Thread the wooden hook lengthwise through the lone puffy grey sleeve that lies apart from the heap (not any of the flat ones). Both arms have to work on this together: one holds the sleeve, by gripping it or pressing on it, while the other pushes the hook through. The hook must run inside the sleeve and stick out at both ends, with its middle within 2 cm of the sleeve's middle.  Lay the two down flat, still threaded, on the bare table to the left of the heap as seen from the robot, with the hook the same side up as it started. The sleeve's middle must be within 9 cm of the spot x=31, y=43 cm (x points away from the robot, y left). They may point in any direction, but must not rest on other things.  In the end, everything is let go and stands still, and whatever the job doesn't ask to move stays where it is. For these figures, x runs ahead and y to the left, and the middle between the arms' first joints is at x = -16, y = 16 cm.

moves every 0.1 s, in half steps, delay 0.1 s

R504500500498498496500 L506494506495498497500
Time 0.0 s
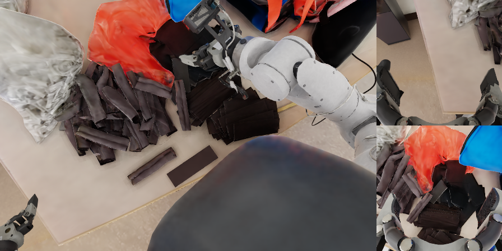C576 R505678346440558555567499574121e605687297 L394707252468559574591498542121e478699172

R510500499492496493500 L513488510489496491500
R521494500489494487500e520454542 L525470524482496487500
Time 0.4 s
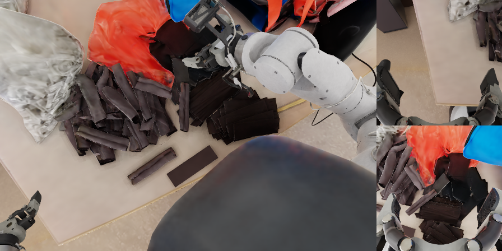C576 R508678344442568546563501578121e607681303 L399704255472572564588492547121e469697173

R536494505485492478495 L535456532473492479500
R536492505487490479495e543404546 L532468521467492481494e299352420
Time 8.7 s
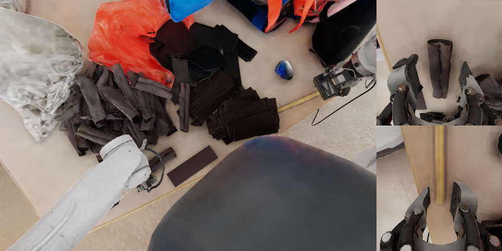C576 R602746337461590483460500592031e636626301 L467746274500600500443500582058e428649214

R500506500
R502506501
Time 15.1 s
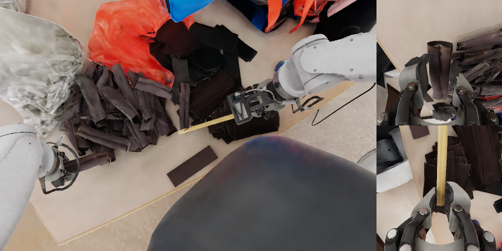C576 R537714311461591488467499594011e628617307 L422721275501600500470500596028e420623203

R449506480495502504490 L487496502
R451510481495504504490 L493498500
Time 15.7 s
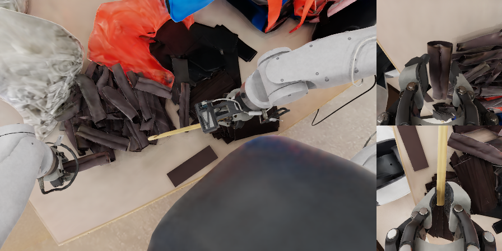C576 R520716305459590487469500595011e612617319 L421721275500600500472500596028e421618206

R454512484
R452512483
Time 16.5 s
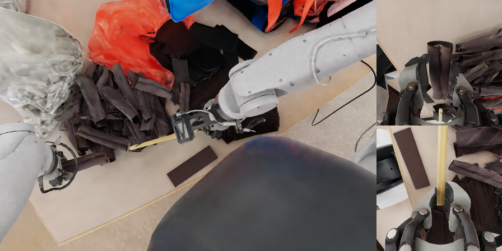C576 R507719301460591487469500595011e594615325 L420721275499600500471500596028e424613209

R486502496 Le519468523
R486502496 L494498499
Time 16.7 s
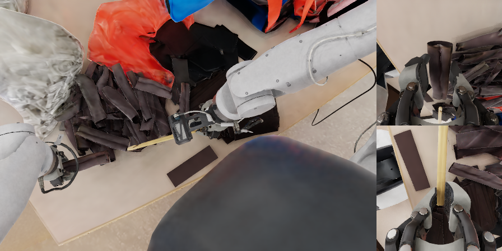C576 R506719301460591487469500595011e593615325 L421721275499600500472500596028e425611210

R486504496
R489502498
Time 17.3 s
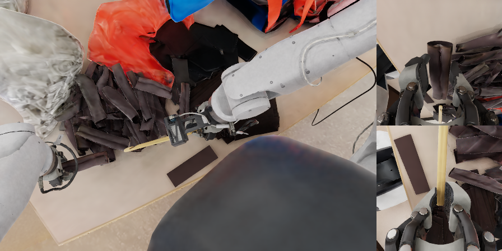C576 R504720300460591487469500595011e590615325 L420721275499600500472500596028e427609212

hold
hold
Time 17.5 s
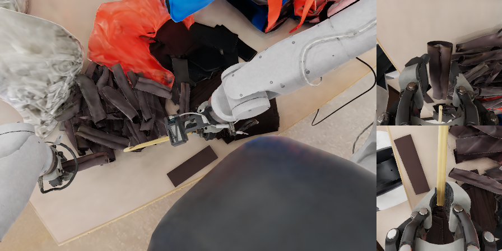C576 R504720300460591487469500595011e590615325 L420721275499600500471500596028e427608212

hold
hold
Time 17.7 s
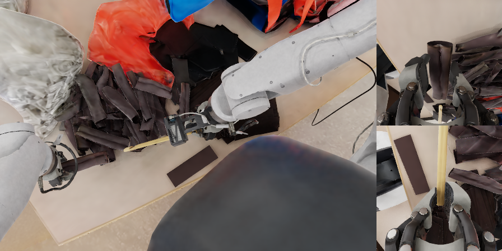C576 R504720300460591487469500595011e590615325 L421721275499600500471500596028e427608213

hold
hold
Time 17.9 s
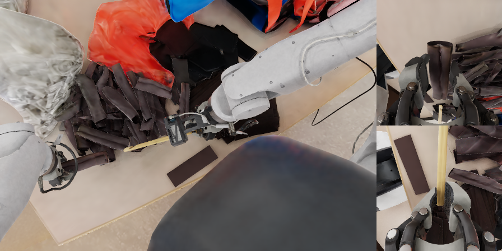C576 R504720300460591487469500595011e590615325 L421721275499600500471500596028e427608213

R491500499
R483502497
R474504494499496502491
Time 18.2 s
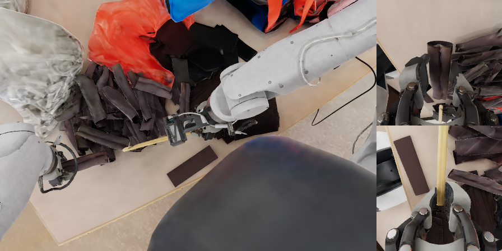C576 R502720300459590487469500595011e588615326 L421721275499600500471500596028e428608213

R471504490
R468504491
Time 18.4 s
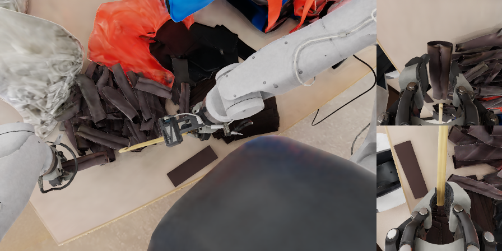C576 R499720299459590486468500595011e585615326 L421721275499600500471500596028e428608213

R468502488
R465502489
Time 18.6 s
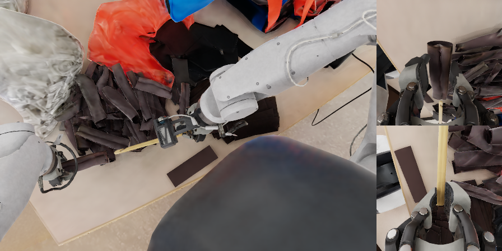C576 R496721298459590486468500595011e582616326 L421721275499600500471500596028e428608213

R463500488
R454500484
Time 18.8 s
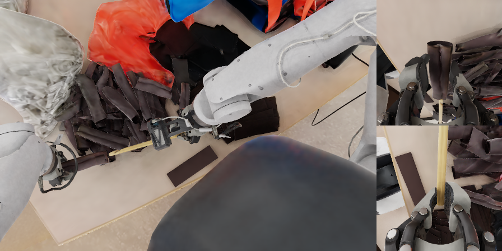C576 R492721297459590486468500595011e578616326 L421721275499600500471500596028e428608213

R447502483
R438502480
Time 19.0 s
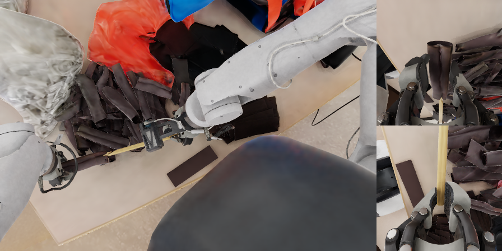C576 R487720296459590486468500595011e573616326 L421721275499600500471500596028e428608213

R433502477
R448502481
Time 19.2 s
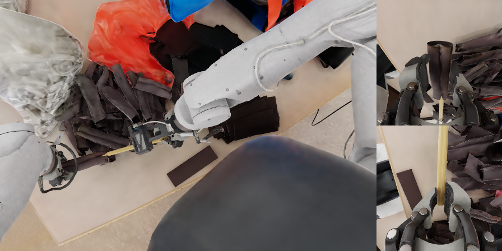C576 R480720294459590486468500595011e567617325 L421721275499600500471500596028e428608213

R450502482
R441504482
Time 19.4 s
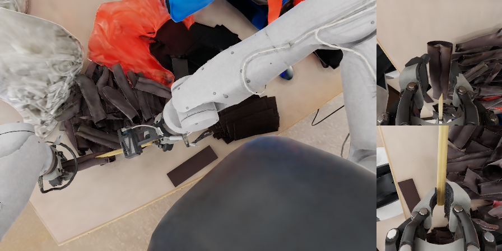C576 R476721292459590486468500595011e562618324 L421721275499600500471500596028e428608213

R442500480
R445500479
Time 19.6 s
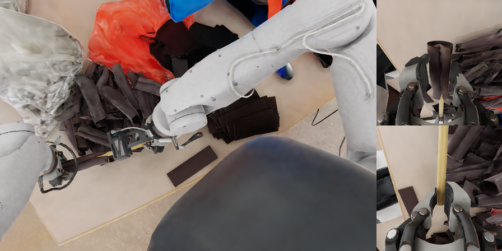C576 R470721290459590486468500595011e557619323 L421721275499600500471500596028e428608213

R446502482
R448500481
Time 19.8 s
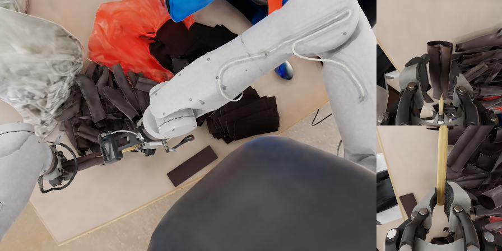C576 R464721289459590486468500595011e552620322 L421721275499600500471500596028e428608213

R459502483e458496477
R468500488e464490479
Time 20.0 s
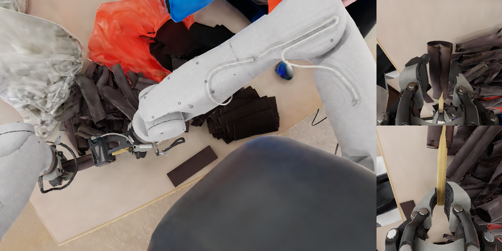C576 R460721287459590485468501595011e548620320 L421721275499600500471500596028e428608213

R475500495
R479500497
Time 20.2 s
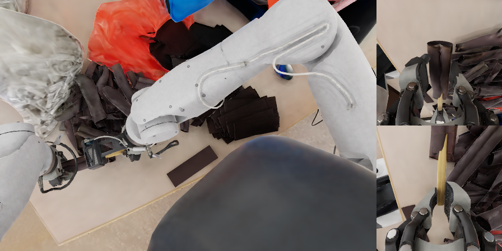C576 R457721286459590486468500595011e545620318 L421721275499600500471500596028e428608213

R484502495
R488502493
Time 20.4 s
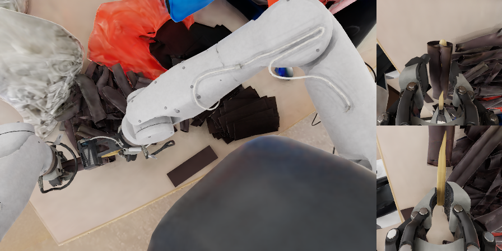C576 R455721286459590486468500595011e543620317 L421721275499600500471500596028e428608213

R489500496e484490488
R489500496e483488485
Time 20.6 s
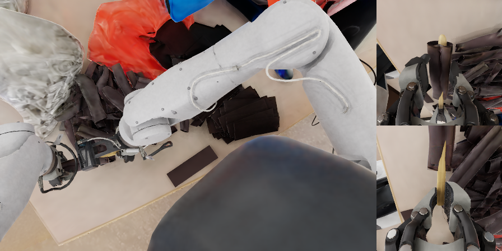C576 R454721285459590485468501595011e542620316 L421721275499600500471500596028e428608213

R488500500
R491502499
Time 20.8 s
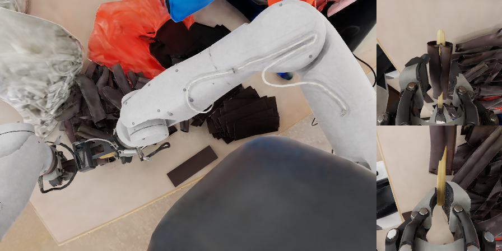C576 R452721285459590486468500595011e541619315 L421721275499600500471500596028e428608213

hold
hold
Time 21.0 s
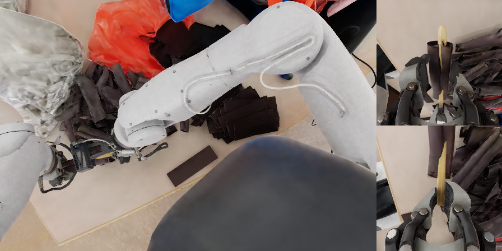C576 R452721285459590486468500595011e540619315 L421721275499600500471500596028e428608213

hold
hold
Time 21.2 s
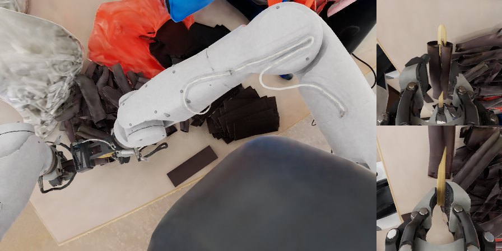C576 R452721285459590486468500595011e540619315 L421721275499600500471500596028e428608213

R502500501500498500523
R502500501500498500523
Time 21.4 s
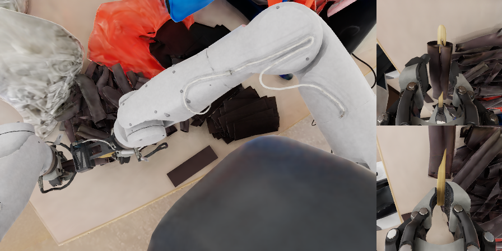C576 R452721285459590486467500594014e540619315 L421721275499600500471500596028e428608213

R501500503502500501518
hold
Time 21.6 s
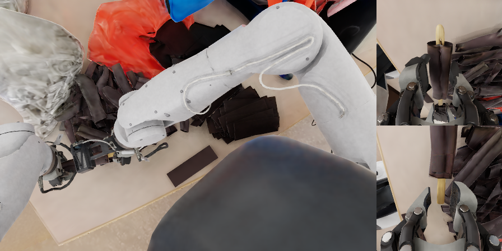C576 R452721285459590486467500594032e540619315 L421721275499600500471500596028e428608213

hold
hold
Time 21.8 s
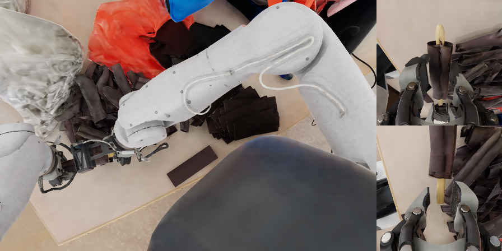C576 R452721285459590486467499594032e540619315 L421721275499600500471500596028e428608213

hold
R510498503
R519498507
R543494514 L490502497500506500490
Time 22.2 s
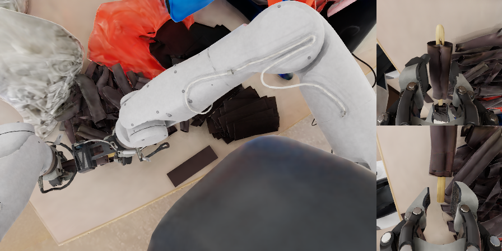C576 R454721285459590486467499594032e542618316 L421721275499600500471500596028e427608213

R561488519 L481502496500512500490e508492507
R569482524 L463504492500520500490e504496505
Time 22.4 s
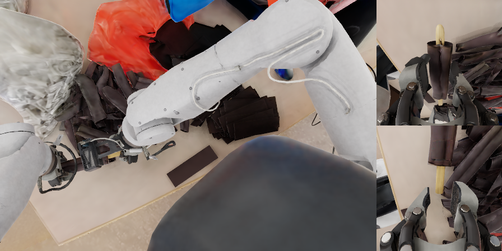C576 R460720287459590486466499594032e546616318 L420721275501600500476500597028e428608213

R569478524 L446504489501528503490
R545484517 L458504492501518503490
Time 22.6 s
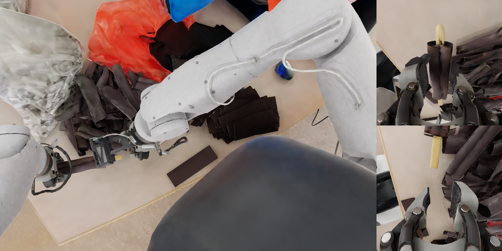C576 R466718289459590486466499594032e551614320 L415721274500600501487499599028e428608213

R545482517 L464514490498520499490e505504512
R554478518 L459520490498530499490e511506520
